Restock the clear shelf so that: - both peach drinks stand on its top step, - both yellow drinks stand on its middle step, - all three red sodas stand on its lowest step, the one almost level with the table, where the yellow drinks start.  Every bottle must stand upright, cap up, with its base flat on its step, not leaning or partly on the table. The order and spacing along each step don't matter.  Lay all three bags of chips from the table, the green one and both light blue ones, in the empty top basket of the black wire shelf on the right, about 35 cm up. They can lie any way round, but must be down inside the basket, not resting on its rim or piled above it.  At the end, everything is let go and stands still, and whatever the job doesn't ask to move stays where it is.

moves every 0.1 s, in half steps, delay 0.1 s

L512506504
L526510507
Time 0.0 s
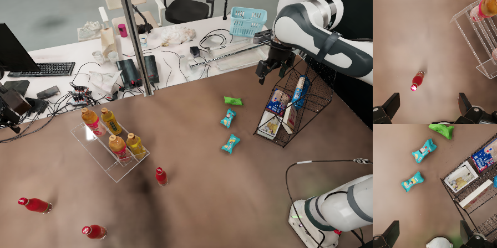C559 R586654394508599485593497536088e634597299 L349650329499600491597503524088e385599222

L552520515500494500500
L574530522502488499500
L579532524503486501500
L586536524504482500491
L587536523506478500491
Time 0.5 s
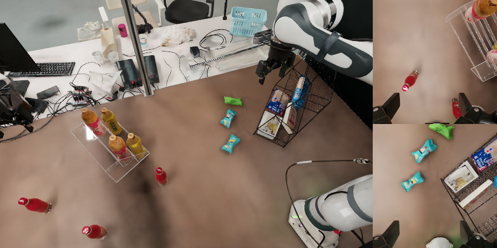C559 R586654394508599485593497536088e634597299 L358654332499600491596503528088e387599223

L591534522506476498491
L573526513506480498500
L574524511506480498494
L578526514506478498494
L589528516508474497495
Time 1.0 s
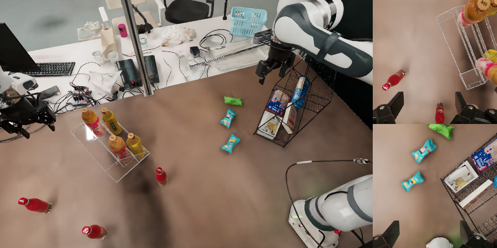C559 R586654394508599485593497536088e634597299 L372660336499600493592504540076e389599223

L574524511506480498500
L577524512506480498494
L578526514506478498494
L588530519508474497494
L574526515506480498500
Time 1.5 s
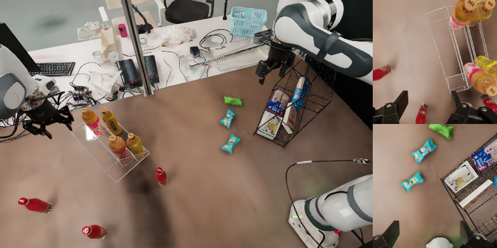C559 R586654394508599485593497536088e634597299 L386665340499600495586503552067e391599223

L576528517505480496495
L578530520505478496495
L586534524506474498495
L573528520504478499500
L576530521504480499495
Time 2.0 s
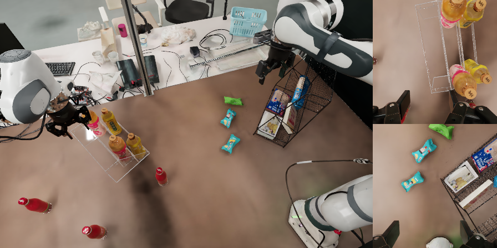C559 R586654394508599485593497536088e634597299 L400671343500600498578502563062e393599225

L577530523504480499495
L577530525504480500495
L565526521504484500500
L554526520503488501500
L541526519503492501500
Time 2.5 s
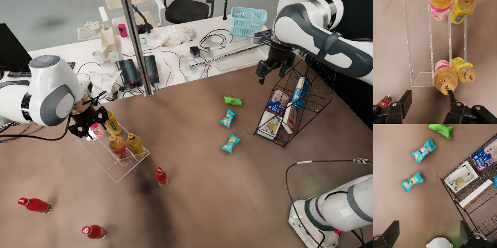C559 R586654394508599485593497536088e634597299 L414676346501600499571500571057e395600228

L532524518503494503500
L528522517
L525518516
L516510513
L509510512
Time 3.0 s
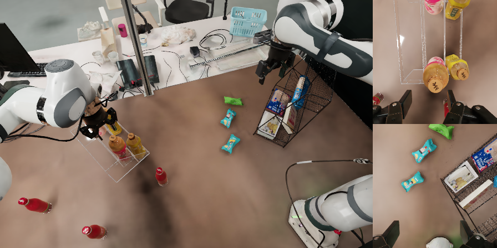C559 R586654394508599485593497536088e634597299 L420681348502600499569499572057e396602231

L503510509
L502514510
L501518508
L501520508
L500516506502498506500
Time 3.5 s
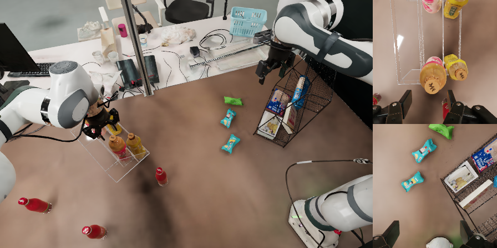C559 R586654394508599485593497536088e634597299 L421683349503600499569499572057e396602232

L500510504502498506500
L500504504502498506500
L500502504504498505500
L500500504504498505500
L500500504504498505500
L499500503504498505500
L499500503504500505500
L499512503502500506500
L499524503502500506500
L501544504502500506500
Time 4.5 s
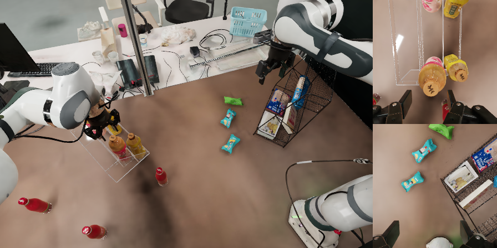C559 R586654394508599485593497536088e634597299 L421685349503600498569499573057e396602233

L501562504504498505500
L501560504504498505500
L499552503502498506500
L498534501502500506500
L497520503504500505500
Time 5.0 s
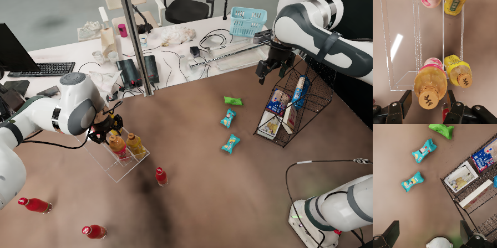C559 R586654394508599485593497536088e634597299 L422695349503600498569499573057e396603235

L497510503505500507460
L496504501505500507460
L496500501504498505460
L498500501504498505460
L498500501504498505463
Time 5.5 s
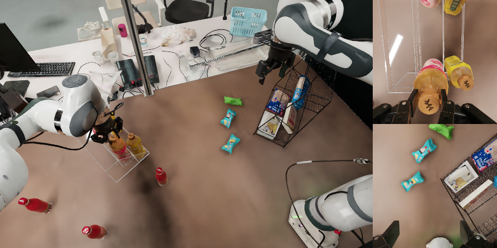C559 R586654394508599485593497536088e634597299 L422697349502600498569499572037e396603235

L498502501502498506464
L498504501502498506464
L498504501
L497506499
L497506499
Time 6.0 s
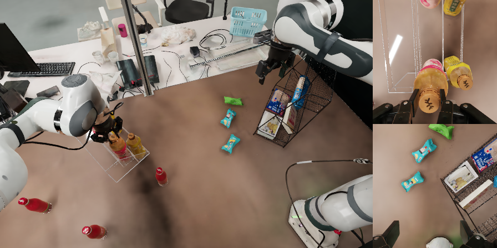C559 R586654394508599485593497536088e634597299 L422696349502600499569499573034e396603235

L497506499
L499492498
L499480498
L498458501
L498436501
L486410520
L472386540504498505469
L459366556506498504470
L448358566506500504470
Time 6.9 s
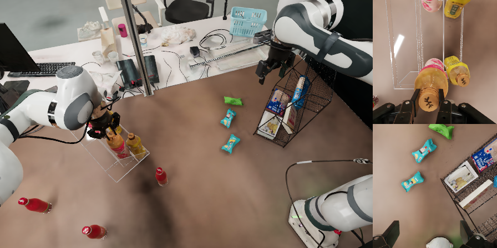C559 R586654394508599485593497536088e634597299 L420687351502600498568500573031e396604235

L451364563
L456372555
L452398531
L443418508
L431442481
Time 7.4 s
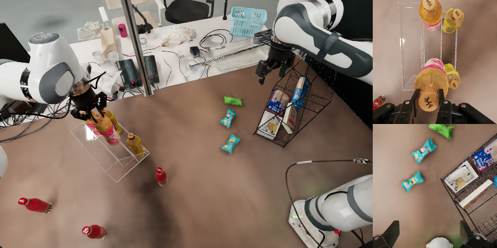C559 R586654394508599485593497536088e634597299 L413666358502600500567499574031e394606240

L426456461
L431462451
L450466450
L463474447
L474482452
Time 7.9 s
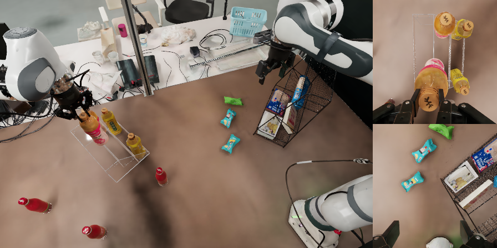C559 R586654394508599485593497536088e634597299 L401663355500600499567501574031e392605237

L480488456
L480490463
L484488469506504498490
L489488476505504496490
L493490481505504496490
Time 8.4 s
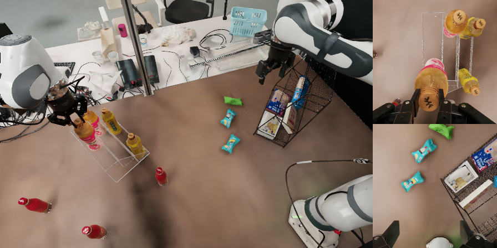C559 R586654394508599485593497536088e634597299 L397665350499600497567503574031e392602232

L496492484507504495490
L497494486507504495490
L498488488507502495490
L500482487507502495490
L500474489507502495490
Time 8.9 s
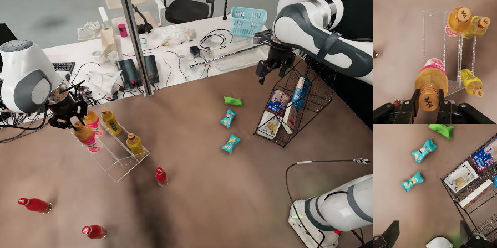C559 R586654394508599485593497536088e634597299 L396668349499600497568503574031e392602231

L500472489508504497490
L500470489508504497490
L501472491508504497490
L501472491507502495490
L501474491505502496490
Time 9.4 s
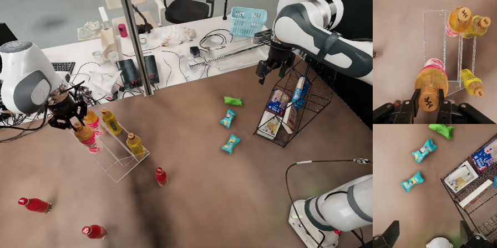C559 R586654394508599485593497536088e634597299 L396668348499600497567503574031e392601230

L501474491505502496490
L501474491505502496490
L501474491505502496490
L501474491505502496490
L499476492506504498490
L499482492
L500490494
hold
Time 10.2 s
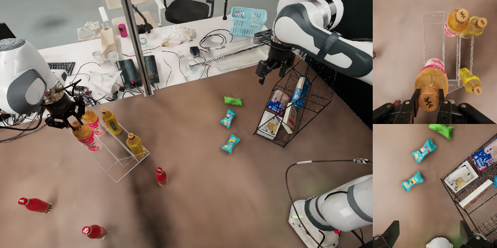C559 R586654394508599485593497536088e634597299 L396665348500600499568501573031e392601229

hold
L501504504
L501504504
L501502504
hold
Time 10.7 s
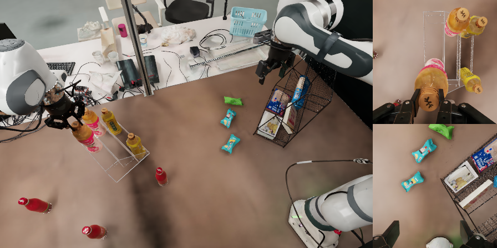C559 R586654394508599485593497536088e634597299 L396665347500600499568501573031e392600228

hold
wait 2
L502506499
L506510498
L505510496
L505512496
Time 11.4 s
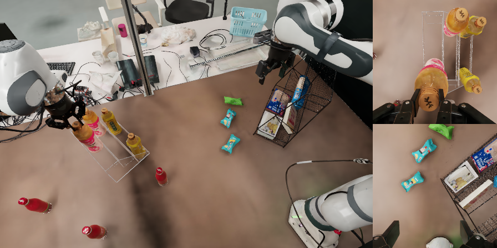C559 R586654394508599485593497536088e634597299 L397666347500600500569500573031e392600228

L504514494
L504512494
L504514494
L505514496
L503512497
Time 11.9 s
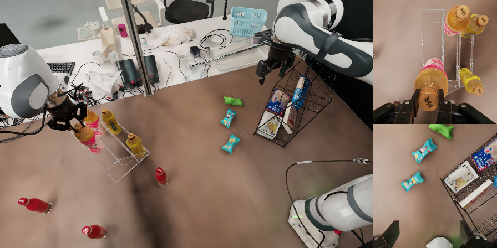C559 R586654394508599485593497536088e634597299 L397669347500600500569500573031e392600227

L503512497
L503514497
L503512497
L503514497
L503514497
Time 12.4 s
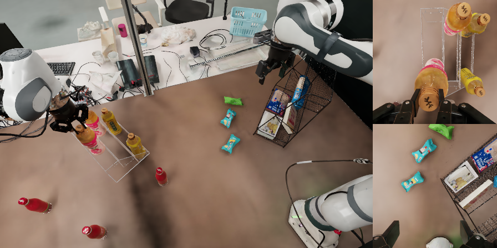C559 R586654394508599485593497536088e634597299 L397672347500600500569500573031e392600227

L503512497
L502512495
L503516497
L503514497
L500514496
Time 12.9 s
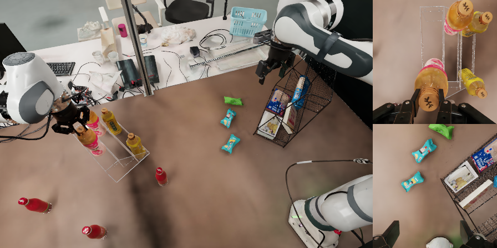C559 R586654394508599485593497536088e634597299 L397675347500600500569500573031e392600227

L500514496
L500512496
L500512496
L500514494
L500514496
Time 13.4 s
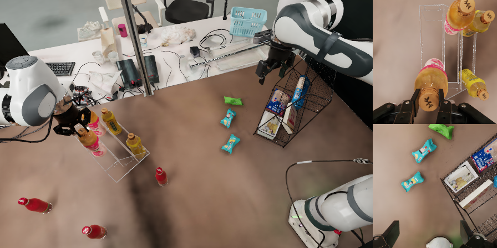C559 R586654394508599485593497536088e634597299 L397677347500600500569500572031e392600227

L500514496
L500514496
L501514497
L501514497
L501514497
L501514497
L501514497
L501512497
L501512497497498499526
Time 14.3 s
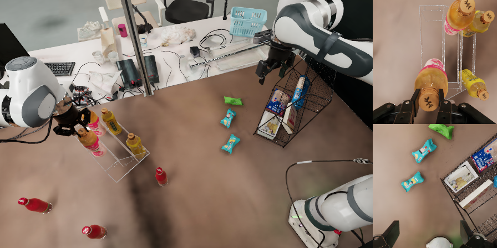C559 R586654394508599485593497536088e634597299 L397677347500600501569500572031e392600226

L501512497497498499526
L501512497497498499526
L501512497498500501520
L502508499498500501508
L500506500
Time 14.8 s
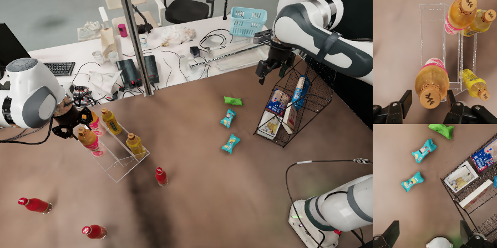C559 R586654394508599485593497536088e634597299 L397678346500600500569500573057e392600226

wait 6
L501488502
L501476502
L500452504
L498428507
L490432525
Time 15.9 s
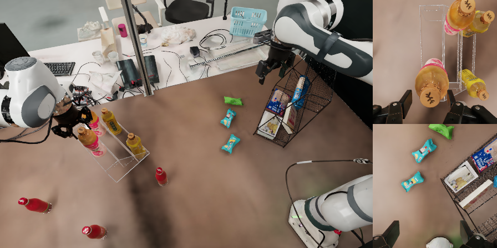C559 R586654394508599485593497536088e634597299 L397676347500600501569499573056e392600227

L481444546
L471474571499500503500
L463500590
L459518596498502505500
L456530600496502508500
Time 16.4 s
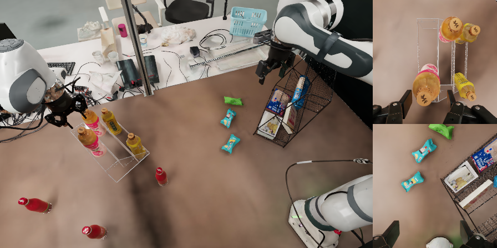C559 R586654394508599485593497536088e634597299 L394667355501600503568497573056e391602232

L455536598497502510500
L454536596500502511500
L454536594500502511500
L455534591500502511500
L459532585500502511500
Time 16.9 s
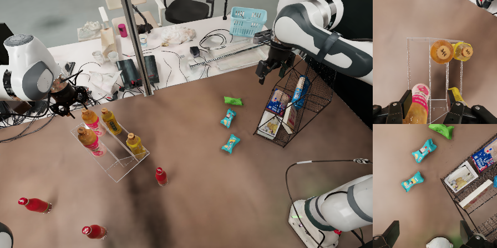C559 R586654394508599485593497536088e634597299 L388675371500600505568497574056e389611247

L467524567499502509500
L473524553499502509500
L477524542499502509500
L478522534497502510500
L481520528497502510500
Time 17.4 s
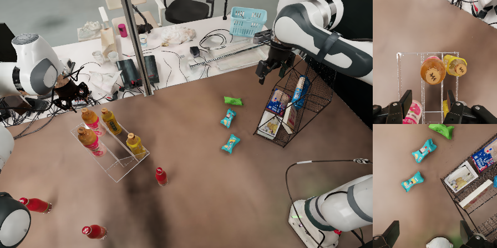C559 R586654394508599485593497536088e634597299 L384680381500600506568496574056e387620257

L481518524497502510500
L485512516497502510500
L487512511497502510500
L488514507495502510500
L489516506495502510500
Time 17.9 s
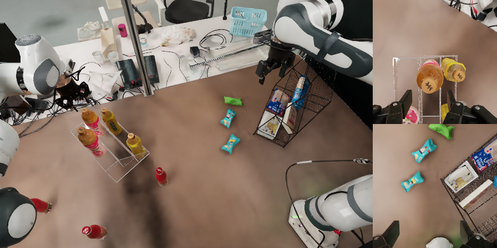C559 R586654394508599485593497536088e634597299 L383684385500600507567495574056e387624261

L488520507495502510500
L489516506495502510500
L488512507497502510500
L489506504498502511500
L489502504498502511500
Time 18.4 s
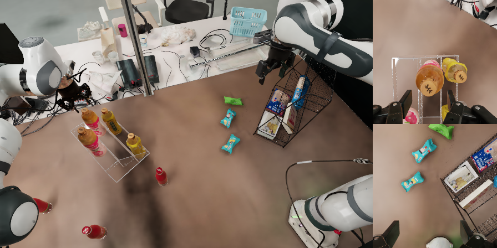C559 R586654394508599485593497536088e634597299 L383686385500600505567496574056e387625262

L489500504498502511500
L489500504497502510500
L489500504497502510500
L489502504497502510500
L489502504497502510500
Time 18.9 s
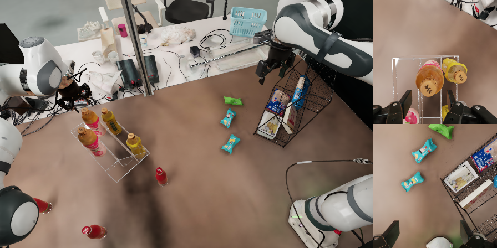C559 R586654394508599485593497536088e634597299 L383686385499600506568496574056e387625262

L489504504497502510500
L489504504497502510500
L489502504497502510500
L489502504497502510500
L489502504497502510500
L489504504497502510500
L488504502497502510500
L492504503498502507500
L494502500498502507500
L494500500498502507500
L494500500498502507500
L494500500498502505500
L492500501498502505500
L492500501498502505500
L492500501498500505500
L494502500498500505500
L494502500498500505500
L496512500498500505500
L495524498498500505500
L495542498498500505500
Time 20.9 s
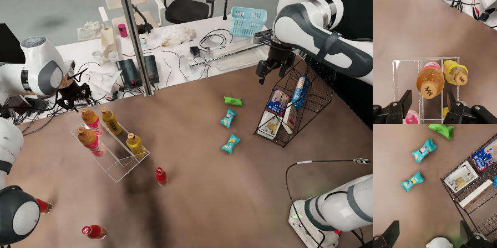C559 R586654394508599485593497536088e634597299 L382686386498600505568498573056e387626262

L495556498498500505500
L496556500
L496548500
L495534498
L493522498
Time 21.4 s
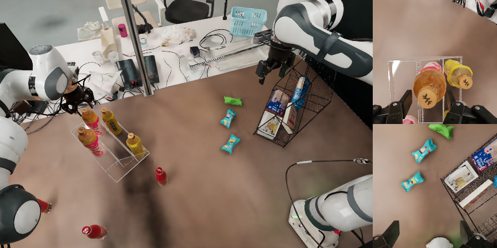C559 R586654394508599485593497536088e634597299 L382695386498600504568499573056e387626263

L493512498502500506460
L493506498502500506460
L495504498500500506460
L494502496500500506460
L496504495500500504464
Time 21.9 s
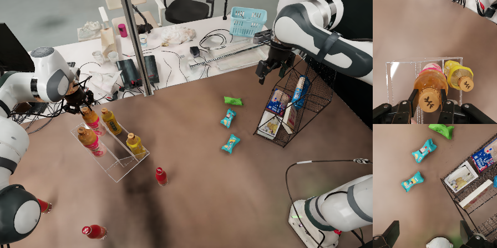C559 R586654394508599485593497536088e634597299 L382696386497600505569498573037e387626263

L496506495500500504465
L496508495500500504466
L496510495500500504467
L496510495500500504468
L496510495
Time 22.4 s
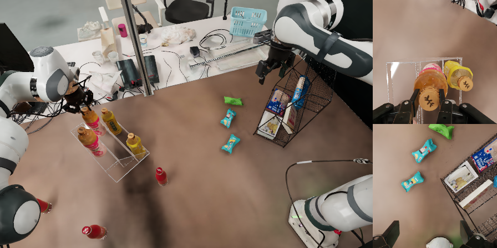C559 R586654394508599485593497536088e634597299 L382696386497600505569498573032e387626262

L496510495
L496510495
L496510495
L499498496
L499484498
L501462497
L502440499
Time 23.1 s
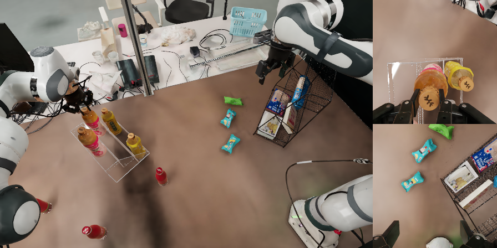C559 R586654394508599485593497536088e634597299 L382695386496600505569499573031e387626262

L519414489
L537388480
L553364470
L562348460
L553346459
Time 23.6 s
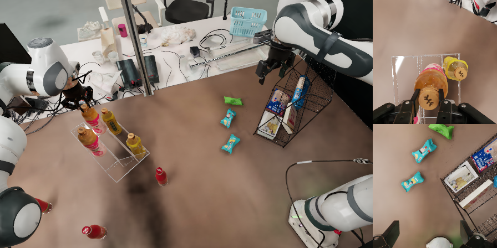C559 R586654394508599485593497536088e634597299 L386685384496600504570500571031e389624261

L540352464
L512380457501494502490
L489406448502494499490
L466436436500494500490
L455454425
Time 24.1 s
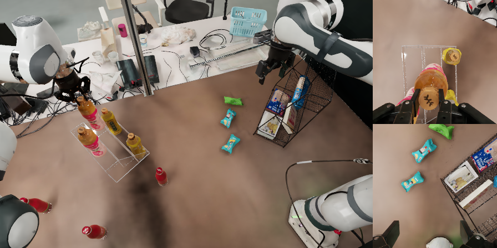C559 R586654394508599485593497536088e634597299 L392665377495600505570500571031e392619257

L453464419
L466468436
L475478445
L484486457505502496490
L489490464505502496490
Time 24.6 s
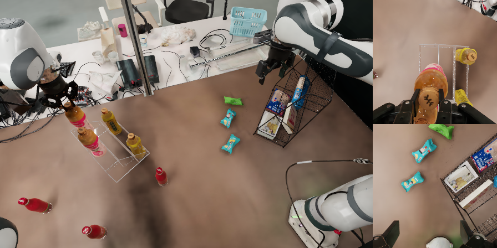C559 R586654394508599485593497536088e634597299 L383663367493600502568503573031e389611248

L490490467504502494490
L494486472504502494490
L498484477506502493490
L502484482506502493490
L505486485506502493490
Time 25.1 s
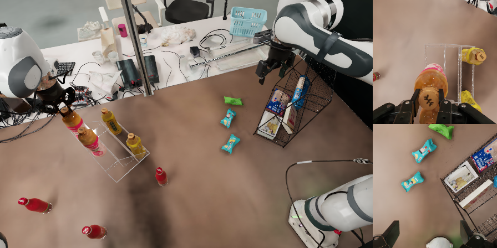C559 R586654394508599485593497536088e634597299 L380666364492600502568504573031e389608243

L506486487505502492490
L507482489505502492490
L505476492505502492490
L506470493506502493490
L507466495506502493490
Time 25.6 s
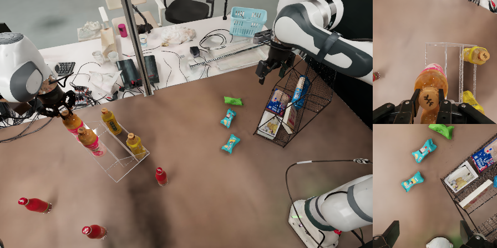C559 R586654394508599485593497536088e634597299 L380669362492600502568504573031e389607241

L509466495506502493490
L509466495506502493490
L509468495506500493490
L509468495506500493490
L509468495506500493490
L509468495506500493490
L509468497506500493490
L507470495504502494490
L505476496502502495490
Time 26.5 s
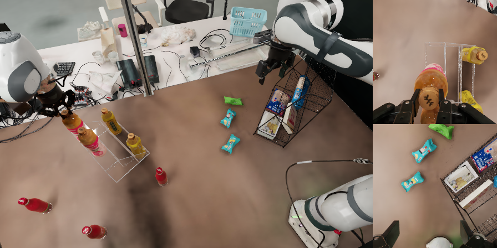C559 R586654394508599485593497536088e634597299 L380668362493600503568502573031e389606240

L505480496
L505482496
L505482496
L505482496
L503484497
L501486497
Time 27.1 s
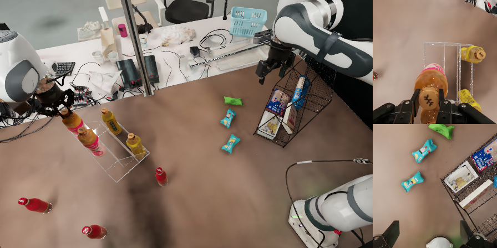C559 R586654394508599485593497536088e634597299 L381667362494600504568501573031e389606240

L501490497
L503496497
L504498499
hold
hold
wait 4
